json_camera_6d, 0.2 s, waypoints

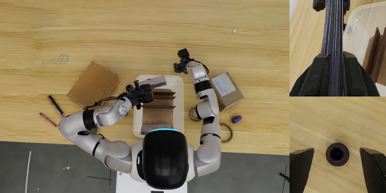R 161 -152 1112, -22 -27 94, 93 -36 11, 45. L 18 -36 917, 60 -44 67, 27 90 34, 10. Camera 1091, -1 -30 -95
{"right": {"position": [0.161, -0.152, 1.112], "rotation": [-0.308, -0.892, -0.330, 0.925, -0.362, 0.113], "gripper": 0.045}, "left": {"position": [0.018, -0.036, 0.917], "rotation": [0.751, 0.027, -0.660, 0.270, 0.899, 0.344], "gripper": 0.010}}

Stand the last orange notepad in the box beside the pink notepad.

{"right": {"position": [0.162, -0.152, 1.112], "rotation": [-0.308, -0.892, -0.330, 0.925, -0.362, 0.115], "gripper": 0.046}, "left": {"position": [0.044, -0.001, 0.894], "rotation": [0.681, -0.031, -0.732, 0.156, 0.982, 0.104], "gripper": 0.000}}
